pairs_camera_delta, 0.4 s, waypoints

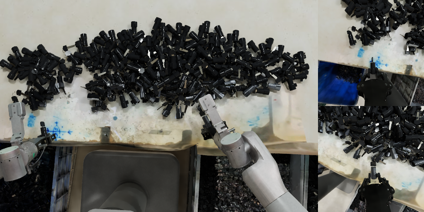R 175 68 1244, -15 -22 96, 89 -45 3, 28. L -392 108 1234, 3 -20 98, 97 -21 -7, 23. Camera 1292, -1 -8 -100

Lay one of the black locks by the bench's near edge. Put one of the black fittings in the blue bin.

R: position x=+9 y=+11 z=+0 rotation rx=-0.2 ry=+0.5 rz=+5.3 grip=-28 | L: position x=-57 y=+2 z=+2 rotation rx=-0.3 ry=-1.0 rz=-9.3 grip=-23
